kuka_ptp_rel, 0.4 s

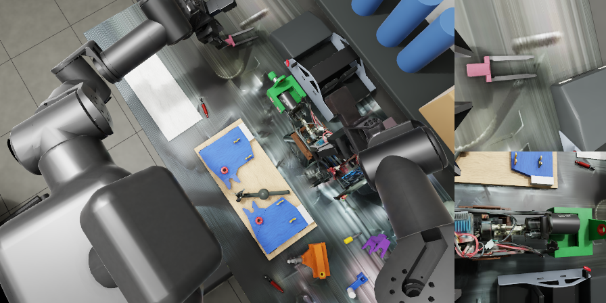R joints -118 -11 140 -86 -86 21 31, 484 -11 208, -1 34 -94, 100 1 -1, 107. L joints -4 39 7 -101 4 67 -40, 447 449 80, 49 -13 -87, -27 -96 -1, 51. Camera 157 -29 1026, 10 16 -98, 84 -55 0

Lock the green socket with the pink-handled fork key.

L: PTP_REL {A1 0.10, A2 -1.74, A3 2.17, A4 1.33, A5 -0.21, A6 0.20, A7 1.57}
L: GRIP(49.7)
